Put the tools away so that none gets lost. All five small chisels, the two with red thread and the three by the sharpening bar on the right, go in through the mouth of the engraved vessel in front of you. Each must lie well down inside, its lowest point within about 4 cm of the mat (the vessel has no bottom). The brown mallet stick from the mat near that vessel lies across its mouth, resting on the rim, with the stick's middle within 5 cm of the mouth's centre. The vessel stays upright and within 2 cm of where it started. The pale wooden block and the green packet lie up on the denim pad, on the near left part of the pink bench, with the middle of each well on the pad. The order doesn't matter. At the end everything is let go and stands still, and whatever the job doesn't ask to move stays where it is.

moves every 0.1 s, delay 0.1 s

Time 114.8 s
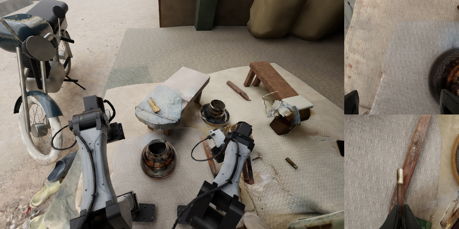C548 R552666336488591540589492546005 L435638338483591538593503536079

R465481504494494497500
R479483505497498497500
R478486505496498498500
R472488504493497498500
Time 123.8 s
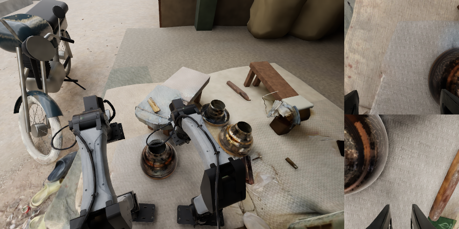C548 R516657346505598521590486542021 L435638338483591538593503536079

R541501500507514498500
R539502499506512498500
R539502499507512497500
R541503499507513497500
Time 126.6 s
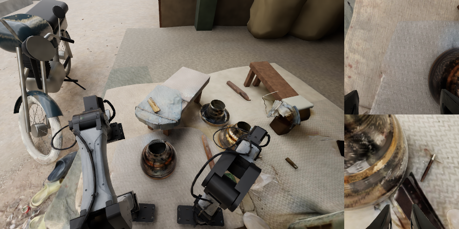C548 R602679346546579540575489435021 L435638338483591538593503536079

R533512497507514501500
R534513497508515501500
R539511499509517499500
R535509498508516499500
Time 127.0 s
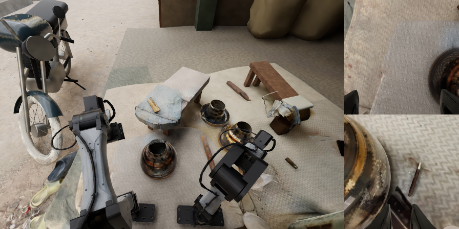C548 R613685346553575539564495423021 L435638338483591538593503536079

R526514496507515501500
R521513497507514500500
R518516495506513501500
R511516492503511502500
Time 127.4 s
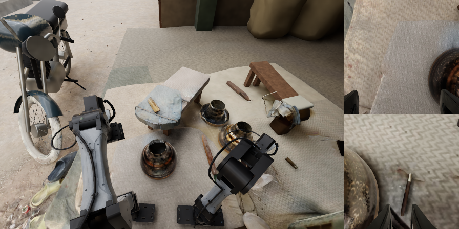C548 R619690347557572539555501416021 L435638338483591538593503536079

R506517492501508502500
R503516495501506501500
R502516496500505501500
R501515496499504501500
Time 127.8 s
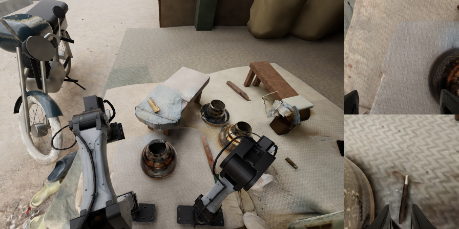C548 R620693346558572538551504414021 L435638338483591538593503536079

R501513497499503500500
R501512498
R500512498
R499510498
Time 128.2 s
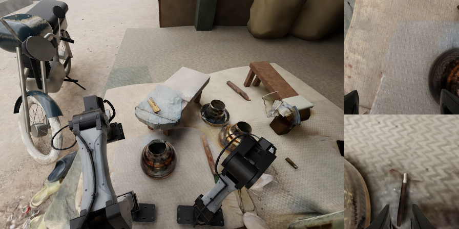C548 R620697346559572537549504413021 L435638338483591538593503536079

R499507499499501501500
R500505499
R500505499
R500504500
R500504500
R500504500
R500504499
R500504499
R500504500
R500505501
R500505502
R500509502
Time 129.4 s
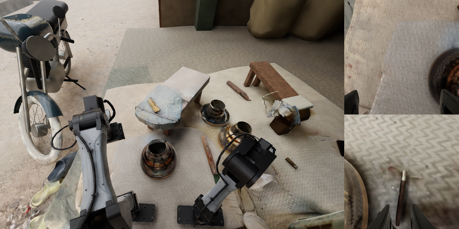C548 R620698345559572536549504413021 L435638338483591538593503536079

R500512502
R499515502
R497518500
R497518500
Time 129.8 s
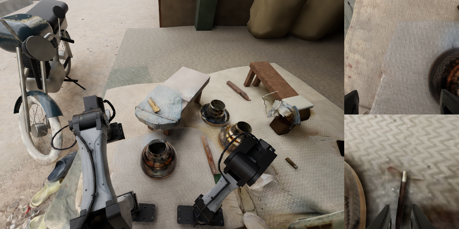C548 R621700346559572537549504413021 L435638338483591538593503536079

R497518501
R497515501
R497513501
R493516497497500503500
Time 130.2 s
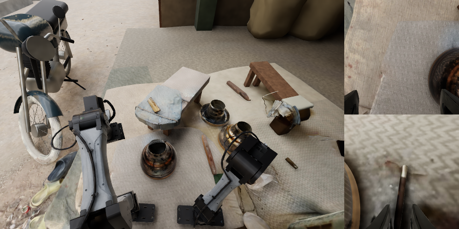C548 R621705346559572537549504413021 L435638338483591538593503536079

R489521494495500506500
R489520494495500506484
R489519494495500505484
R488519496496499506495
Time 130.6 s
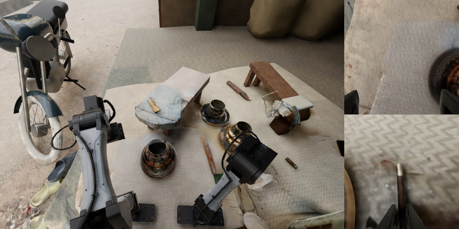C548 R621705345561572534547502412006 L435638338483591538593503536079

R487519498497499506500
R487519498497499506500
R487519498497499506500
R495501504500499503505
R502483509503499499500
R503474509503499498500
R505466509504499498500
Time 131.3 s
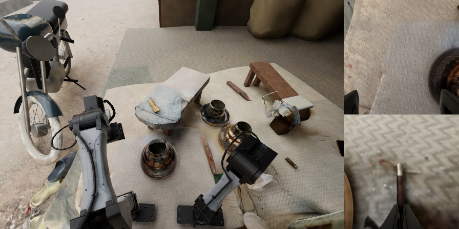C548 R621705345559573534547502412006 L435638338483591538593503536079

R508462509504499497500
R511459510505499495500
R510465509505500495500
R509472507504500496500
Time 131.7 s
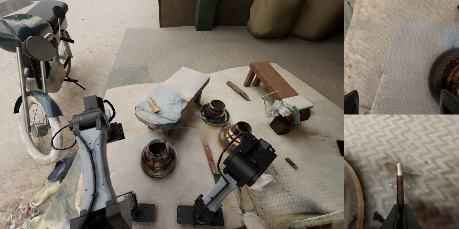C548 R620698345559573535548503412006 L435638338483591538593503536079

R506481506503500497500
R505486506502500498500
R504488505502500498500
R503490504
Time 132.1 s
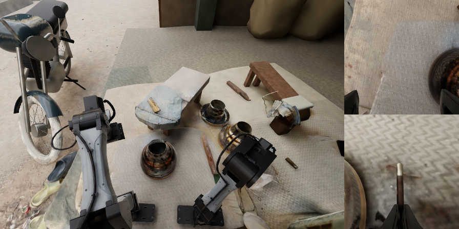C548 R620698345558573535548503412006 L435638338483591538593503536079

R502492504502500498500
R500495504501500499500
R500495503
R500495503
R500495503
R500495503
R500495503
R501495503
R501495503
R501495502
R501495502
R496473504501501500500
R491451506500503501500
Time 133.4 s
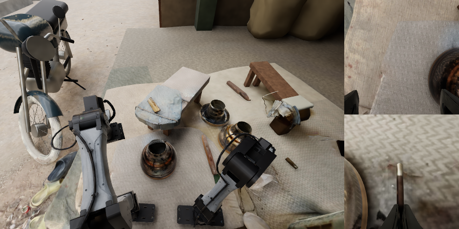C548 R618699345556576534548503412006 L435638338483591538593503536079

R479435507501504502500
R472428509502506501500
R467444504502506502500
R469460502501506502500
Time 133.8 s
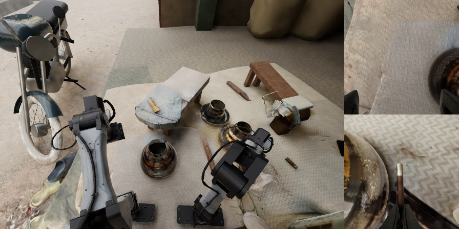C548 R607684345550581530547503412006 L435638338483591538593503536079

R472469500501507502500
R483475501501506501500
R483473502502506500500
R477472501501505501500
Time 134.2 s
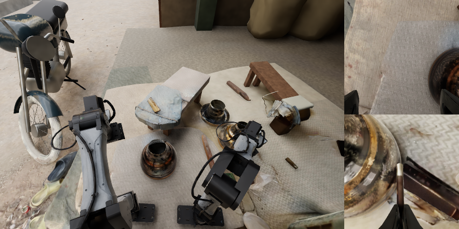C548 R595677344546585526544504410006 L435638338483591538593503536079

R469471501501504502500
R481473504503505500500
R481475504503505501500
R475477502501505502500
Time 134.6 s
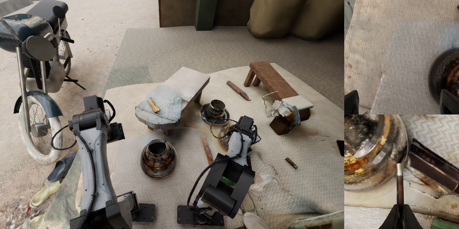C548 R584672344541588523543504410006 L435638338483591538593503536079

R468476502501504503500
R480476504503505501500
R480478504503505501500
R474480502501505502500
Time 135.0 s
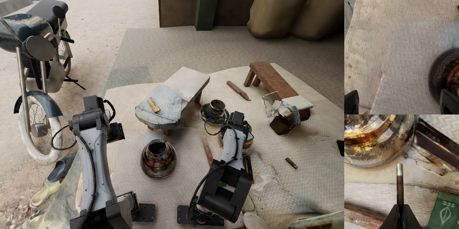C548 R574668343536591521542504409006 L435638338483591538593503536079

R465479502500504504500
R478480504502505502500
R479480505503505502500
R473482503502505504500
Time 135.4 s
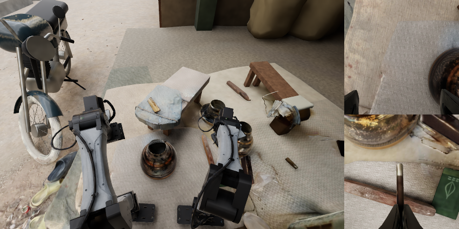C548 R562665343531594517540504409006 L435638338483591538593503536079

R464481504501503506500
R472483505503504505500
R470486505502504505500
R466488503499504506500
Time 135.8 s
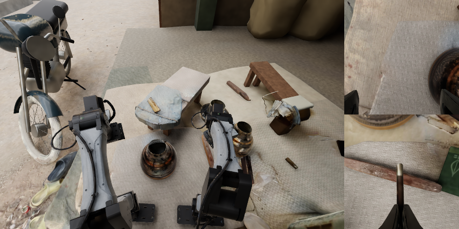C548 R552661343526595516540504408006 L435638338483591538593503536079

R460488504497504507500
R473492506499505505500
R473493505499505505500
R468490503498505505500
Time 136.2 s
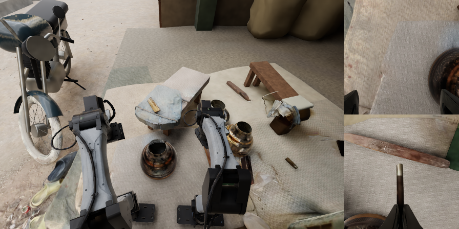C548 R540659343520597512538504408006 L435638338483591538593503536079

R460487503498504506500
R471490504500504505500
R471490503499505505500
R467489502498504505500
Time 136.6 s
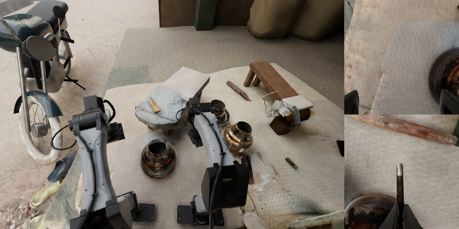C548 R529656343515598510538504407006 L435638338483591538593503536079

R459488503498504507500
R470491503499504505500
R469491502498505505500
R465491500497504506500
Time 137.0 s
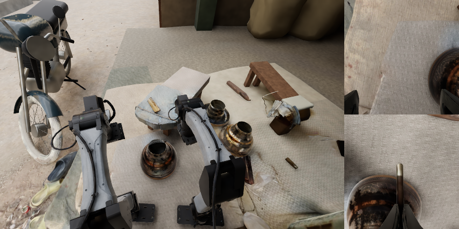C548 R517652342510599508536504407006 L435638338483591538593503536079

R458490501497504507500
R469493501498504505500
R468493501498504505500
R465492500497504505500
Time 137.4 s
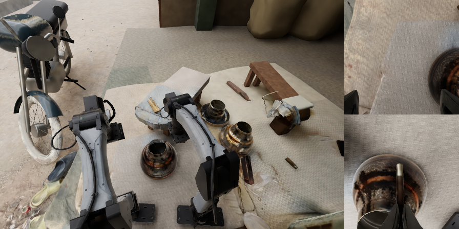C548 R507650342504600506535504407006 L435638338483591538593503536079

R462492500497503506500
R460494499496504507500
R458494499495504507500
R470496499496503505500
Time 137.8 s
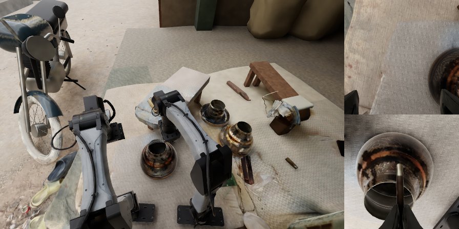C548 R492647341497600503534504406006 L435638338483591538593503536079

R469498499496503505500
R465498499495503506500
R456501500495503507500
R454505501494503508500
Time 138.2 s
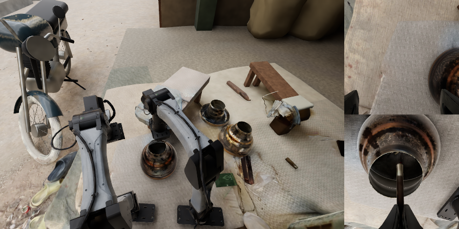C548 R481646341491600500533503406006 L435638338483591538593503536079

R467505501495503506500
R481513501493504505500
R490521501492504503500
R506529504495503499500
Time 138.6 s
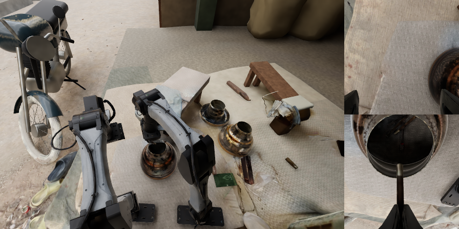C548 R473649341485599496531501405006 L435638338483591538593503536079

R520535507499502495500
R527536508501501494500
R531531508503500493500
R524527506504499495500
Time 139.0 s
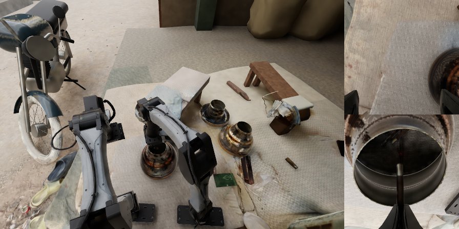C548 R476661342488599493528497404006 L435638338483591538593503536079

R516526504504499497500
R512521502503499498500
R510517501
R508513502
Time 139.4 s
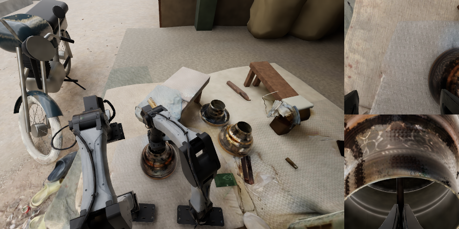C548 R479671342490599496529499404006 L435638338483591538593503536079

R507510502501499498500
R507508502
R506508503
R506509502
